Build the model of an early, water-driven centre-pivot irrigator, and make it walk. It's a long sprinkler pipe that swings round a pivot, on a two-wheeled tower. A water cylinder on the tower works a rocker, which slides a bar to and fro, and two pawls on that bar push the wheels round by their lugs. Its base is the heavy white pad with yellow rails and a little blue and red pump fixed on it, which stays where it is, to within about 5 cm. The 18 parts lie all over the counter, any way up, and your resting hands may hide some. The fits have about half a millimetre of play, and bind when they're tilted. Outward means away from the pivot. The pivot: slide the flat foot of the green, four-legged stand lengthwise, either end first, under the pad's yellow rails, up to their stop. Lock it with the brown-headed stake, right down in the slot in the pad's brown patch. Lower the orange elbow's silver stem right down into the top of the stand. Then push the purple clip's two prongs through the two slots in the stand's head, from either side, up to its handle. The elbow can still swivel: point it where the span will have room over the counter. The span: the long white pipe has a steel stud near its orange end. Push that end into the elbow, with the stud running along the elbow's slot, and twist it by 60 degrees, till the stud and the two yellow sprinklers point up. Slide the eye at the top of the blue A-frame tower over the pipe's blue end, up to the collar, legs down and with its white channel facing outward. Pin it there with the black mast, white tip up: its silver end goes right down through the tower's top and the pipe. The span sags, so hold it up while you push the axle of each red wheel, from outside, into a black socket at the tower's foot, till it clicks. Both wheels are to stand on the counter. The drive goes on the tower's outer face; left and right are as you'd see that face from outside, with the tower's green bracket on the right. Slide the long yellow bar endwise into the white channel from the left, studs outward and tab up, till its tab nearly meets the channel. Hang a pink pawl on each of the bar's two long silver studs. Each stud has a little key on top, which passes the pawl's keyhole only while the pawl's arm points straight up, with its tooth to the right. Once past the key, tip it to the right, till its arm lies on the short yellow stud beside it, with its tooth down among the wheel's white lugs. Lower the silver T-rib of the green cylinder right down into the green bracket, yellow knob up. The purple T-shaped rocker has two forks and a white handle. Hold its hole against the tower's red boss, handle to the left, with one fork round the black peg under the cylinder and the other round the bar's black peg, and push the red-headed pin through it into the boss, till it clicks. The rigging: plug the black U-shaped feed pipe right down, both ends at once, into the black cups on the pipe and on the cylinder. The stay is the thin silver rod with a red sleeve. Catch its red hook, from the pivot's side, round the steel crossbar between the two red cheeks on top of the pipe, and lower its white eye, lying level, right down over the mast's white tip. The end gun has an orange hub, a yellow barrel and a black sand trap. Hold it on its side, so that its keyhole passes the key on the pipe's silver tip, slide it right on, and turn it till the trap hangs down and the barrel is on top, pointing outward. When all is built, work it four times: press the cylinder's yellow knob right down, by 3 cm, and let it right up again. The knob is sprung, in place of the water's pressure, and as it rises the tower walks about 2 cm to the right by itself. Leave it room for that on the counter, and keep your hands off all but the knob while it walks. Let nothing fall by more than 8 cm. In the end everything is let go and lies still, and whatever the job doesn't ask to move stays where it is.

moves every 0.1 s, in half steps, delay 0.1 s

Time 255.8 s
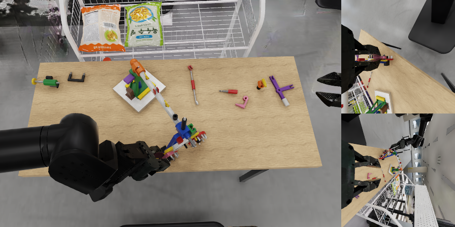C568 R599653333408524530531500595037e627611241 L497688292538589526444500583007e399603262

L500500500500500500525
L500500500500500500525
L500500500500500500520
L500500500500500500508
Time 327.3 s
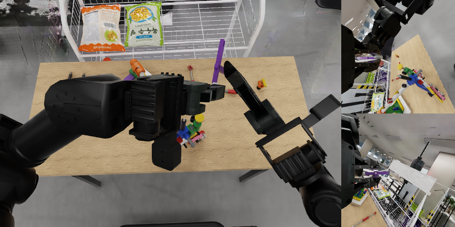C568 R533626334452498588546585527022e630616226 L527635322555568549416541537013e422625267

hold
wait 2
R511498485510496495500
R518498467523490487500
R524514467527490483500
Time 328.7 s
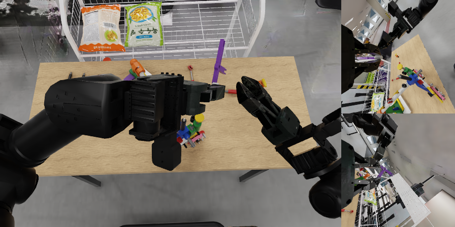C568 R542635328431470566552543574031e628620224 L527635322555568549416541537013e422625267

R521536525531490482500
R523534527531490480500
R525532527529492478500
R522532529524492473500
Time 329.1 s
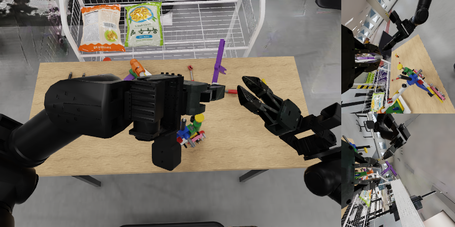C568 R545643331421467551548518586031e622629229 L527635322555568549416541537013e422625267

R520534529518492467500e484508527
R521532527516494465500
R523530527516494467500
R521530527518492467500
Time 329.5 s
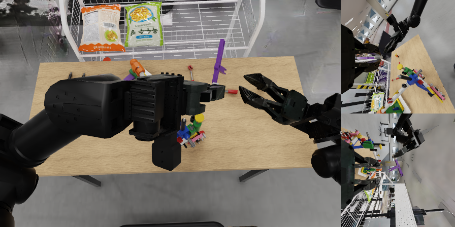C568 R548650336411480541543494590031e619631235 L527635322555568549416541537013e422625267

R519530527516492467500
R517532527516494467500
R517530525518492467500
R517532525516492467500
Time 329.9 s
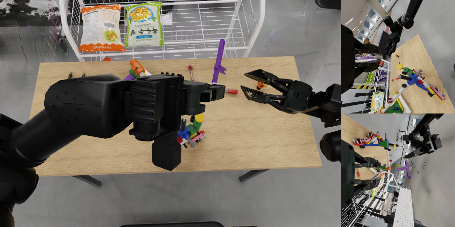C568 R551657340406499533533473591031e616630242 L527635322555568549416541537013e422625267

R521530527516494467500
R519530525506496464500
R517532525496500462500
R517526523494502462500
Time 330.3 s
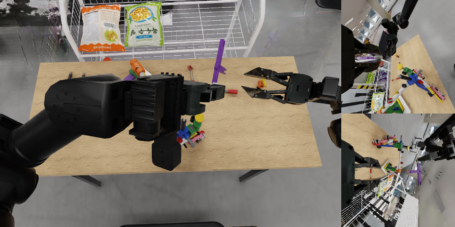C568 R554665345407522530520461590031e615627248 L527635322555568549416541537013e422625267

R511526521494500464500
R511528519494500464500
R511528521494502464500
R513526519494502462500
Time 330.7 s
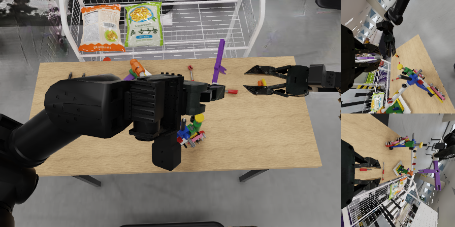C568 R557672349417548529510462592031e618620250 L527635322555568549416541537013e422625267

R511526519494500462500
R511526521492500463500e491490520
R509528521490502465500e485496525
R507524520486508469500
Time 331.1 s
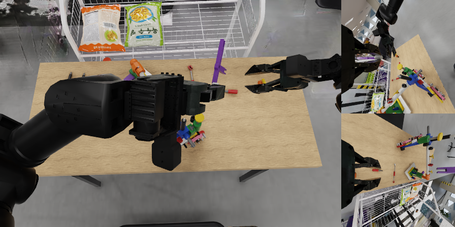C568 R561679352433569526501465594031e618616253 L527635322555568549416541537013e422625267

R509526519482510471500
R505530516479510473500
R509532519480512471500
R511532517480514471500
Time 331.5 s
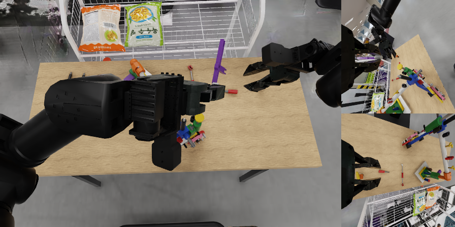C568 R563687356454587518501480598031e611615261 L527635322555568549416541537013e422625267

R507532514480514471500
R507534510480512471500
R504530506481510475500
R506522504487508481500
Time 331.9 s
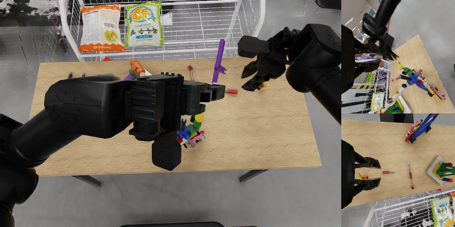C568 R563694358475596507507494600031e600615271 L527635322555568549416541537013e422625267

R506518504493506488500
R506516502496506494500
R506514500496504494500
R506514500496502494500
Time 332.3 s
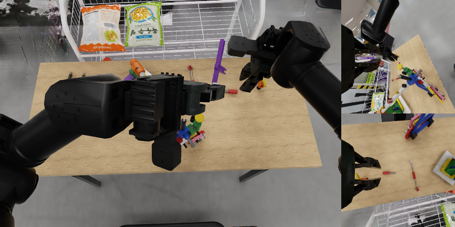C568 R563697358482598503510499600031e594615275 L527635322555568549416541537013e422625267

R502512502496502496500
R504512502496504496500
R504508502
R504504502
